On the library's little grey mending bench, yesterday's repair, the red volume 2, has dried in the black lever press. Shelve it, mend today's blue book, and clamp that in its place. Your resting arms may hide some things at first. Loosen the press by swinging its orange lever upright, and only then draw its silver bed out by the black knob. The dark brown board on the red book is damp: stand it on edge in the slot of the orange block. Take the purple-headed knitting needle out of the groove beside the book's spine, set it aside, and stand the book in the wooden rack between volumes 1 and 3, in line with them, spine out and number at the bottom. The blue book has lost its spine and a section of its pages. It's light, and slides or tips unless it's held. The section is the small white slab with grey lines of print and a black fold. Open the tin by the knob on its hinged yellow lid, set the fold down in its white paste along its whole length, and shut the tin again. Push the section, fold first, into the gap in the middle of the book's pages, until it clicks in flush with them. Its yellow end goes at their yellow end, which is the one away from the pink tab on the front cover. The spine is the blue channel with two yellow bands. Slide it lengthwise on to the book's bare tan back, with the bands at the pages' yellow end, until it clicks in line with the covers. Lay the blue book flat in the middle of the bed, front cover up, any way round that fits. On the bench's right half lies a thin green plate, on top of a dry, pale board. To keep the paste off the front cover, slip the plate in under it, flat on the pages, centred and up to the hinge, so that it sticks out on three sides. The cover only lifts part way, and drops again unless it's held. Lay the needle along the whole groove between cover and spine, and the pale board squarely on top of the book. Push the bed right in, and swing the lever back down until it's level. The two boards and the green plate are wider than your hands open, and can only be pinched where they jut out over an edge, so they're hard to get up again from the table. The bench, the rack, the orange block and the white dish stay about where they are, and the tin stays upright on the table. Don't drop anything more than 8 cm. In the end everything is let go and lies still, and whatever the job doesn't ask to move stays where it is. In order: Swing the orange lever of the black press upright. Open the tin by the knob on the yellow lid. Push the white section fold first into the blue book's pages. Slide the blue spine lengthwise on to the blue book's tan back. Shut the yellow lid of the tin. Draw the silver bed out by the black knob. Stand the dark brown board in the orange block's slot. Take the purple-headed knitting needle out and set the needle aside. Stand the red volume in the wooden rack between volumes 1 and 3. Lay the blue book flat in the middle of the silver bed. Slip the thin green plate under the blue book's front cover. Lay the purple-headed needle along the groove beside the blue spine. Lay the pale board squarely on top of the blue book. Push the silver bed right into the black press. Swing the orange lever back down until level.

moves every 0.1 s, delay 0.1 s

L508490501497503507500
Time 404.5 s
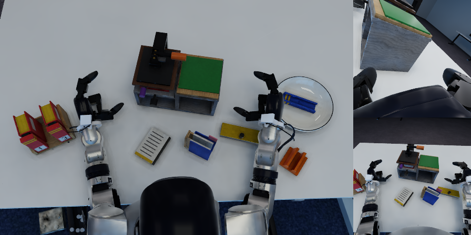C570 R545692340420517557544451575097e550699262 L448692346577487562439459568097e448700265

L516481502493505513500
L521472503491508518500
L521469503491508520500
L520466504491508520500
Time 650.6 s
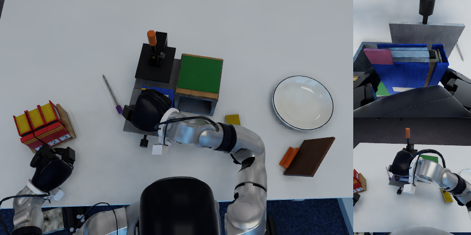C570 R485676318509591541401504513082e540673295 L411700302460545580590502544000e421668227

R490504508502502502490
R493503507502502502490
R494503506
R495502506502501502490
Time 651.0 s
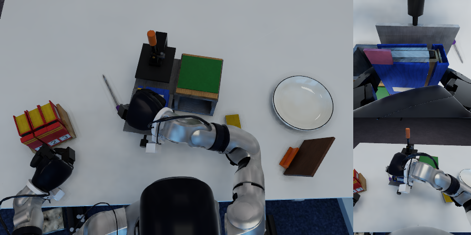C570 R482679320510591541401504514082e537674295 L411700302460545580590502544000e421668227

R495502505
R495502505
R496500504502501502490
R497497503502501502490
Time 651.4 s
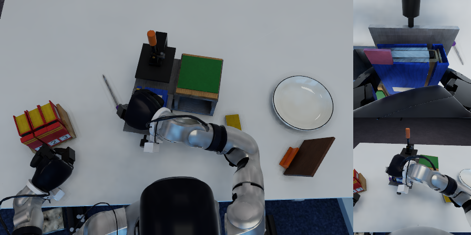C570 R481681321510591540401504515082e537675295 L411700302460545580590502544000e421668227

R498495503502501502490
R499495503503500502490
R499495502503500502490
R498494502503500502490
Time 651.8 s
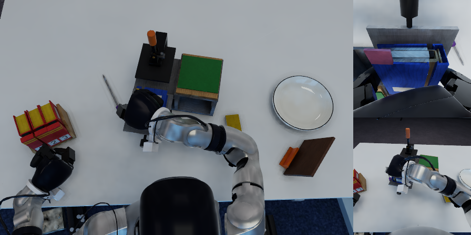C570 R480682321510591540401504515082e536675295 L411700302460545580590502544000e421668227

R499494502503500502490
R498494502503500502490
R498494502503500502490
R498494502503500502490
R499494502503500502490
R498494502503500502490
R498495501
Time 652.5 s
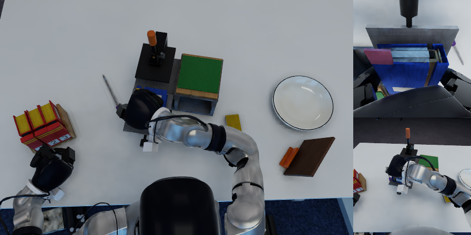C570 R480682321510591540401504515082e536675295 L411700302460545580590502544000e421668227

R499495501
R499495501
R498495501
R499495501
R499495501
R498495501
R499495501
R499495501
R498494501501501502490
R497493502500501503490
R498497502
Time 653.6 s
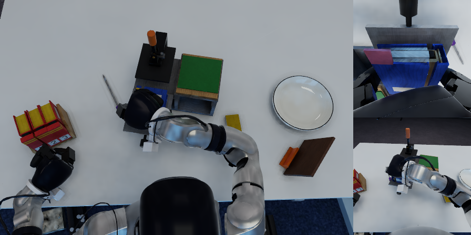C570 R480681321510591540401504516082e536675295 L411700302460545580590502544000e421668227

R499501502
R499502501
R499501502
R499499502
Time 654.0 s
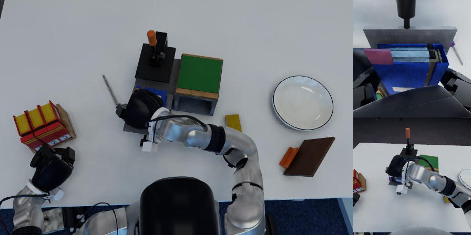C570 R480683321509592539401503516082e536675295 L411700302460545580590502544000e421668227

R499497502
R499497501
R499497501
R499497502
R499497501
R499497501
R499497501
R499497501
R499497501
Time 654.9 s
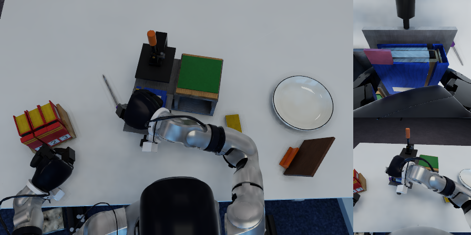C570 R480683322509591540401503516082e536676295 L411700302460545580590502544000e421668227

R499497501
R500498501
hold
hold
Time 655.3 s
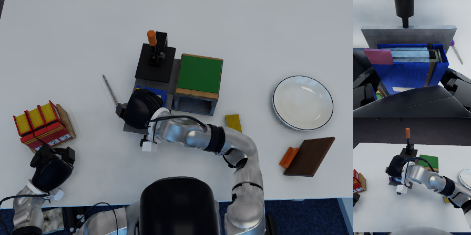C570 R480683322509591540401502516082e536676295 L411700302460545580590502544000e421668227

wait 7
R500501500500500499490
R501503499499500498490
R501503499
R501503500
R501502500
R500502500
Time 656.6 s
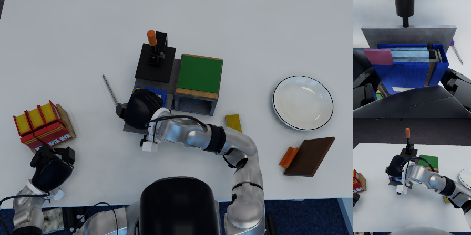C570 R480682322509591540401502516082e536676295 L411700302460545580590502544000e421668227

R500502499
R500502499
hold
hold
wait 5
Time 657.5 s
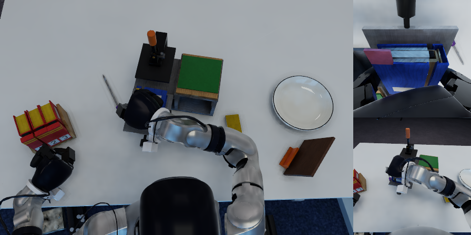C570 R480683322510591540401503516082e536676295 L411700302460545580590502544000e421668227

R500501500
R500502500499501500490
R499502500
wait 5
R501504500
R501507500
R500506500
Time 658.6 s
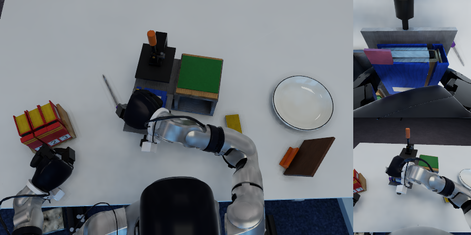C570 R479684322509592539402503517082e536676294 L411700302460545580590502544000e421668227

R501506499
R501507499
R501506499500500499518
R502505499500500498518
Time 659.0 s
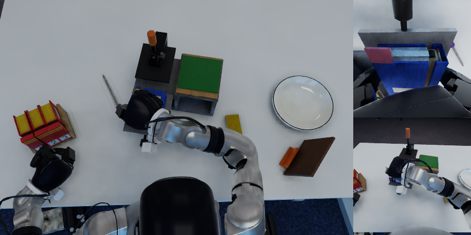C570 R479684322508591539401502517082e536677294 L411700302460545580590502544000e421668227

R502505499499500498515
R501503500500500499510
R501502500500500499508
R501501500500500499506
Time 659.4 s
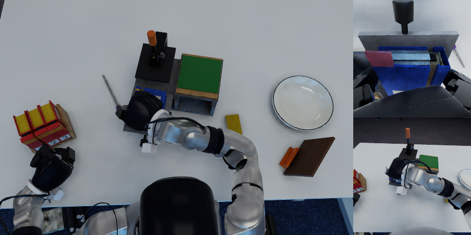C570 R479685321509592539401503517089e536677294 L411700302460545580590502544000e421668227

R501501500500500499506
R501501500500500499505
R501501500500500499505
R501501500500500499505
R500500500500499500505
R500500500500499500505
R500495498501499500505
